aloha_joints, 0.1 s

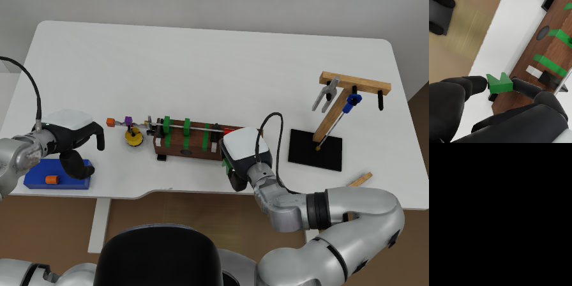R joints -50 -67 88 -47 7 62 -20, 302 -103 112, 18 16 -97, 90 37 23, 30, tips -10 87 192, -11 134 195, -17 98 120, -37 101 116, -58 102 120. L joints -102 94 -122 -6 -15 -6 -22, 313 205 144, -7 -19 -98, 95 -30 -1, 44, tips -6 74 201, -4 133 205, 5 92 125, 26 97 121, 46 100 126. Camera -22 -13 868, 45 -7 -89, -5 -100 5
[-1.772, 1.636, -2.127, -0.098, -0.266, -0.102, -0.384, 0.43, -0.006, 0.074, 0.201, -0.004, 0.133, 0.205, 0.005, 0.092, 0.125, 0.026, 0.097, 0.121, 0.046, 0.100, 0.126, -0.871, -1.176, 1.537, -0.829, 0.128, 1.077, -0.345, 0.31, -0.010, 0.087, 0.192, -0.011, 0.134, 0.195, -0.017, 0.098, 0.120, -0.037, 0.101, 0.116, -0.058, 0.102, 0.120]

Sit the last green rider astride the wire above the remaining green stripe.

[-1.772, 1.636, -2.127, -0.098, -0.266, -0.102, -0.384, 0.49, -0.006, 0.075, 0.201, -0.005, 0.132, 0.205, 0.005, 0.092, 0.125, 0.026, 0.097, 0.121, 0.046, 0.101, 0.126, -1.006, -1.050, 1.315, -0.747, 0.318, 1.224, -0.198, 0.12, -0.010, 0.087, 0.192, -0.011, 0.134, 0.195, -0.017, 0.098, 0.120, -0.037, 0.101, 0.116, -0.058, 0.102, 0.120]
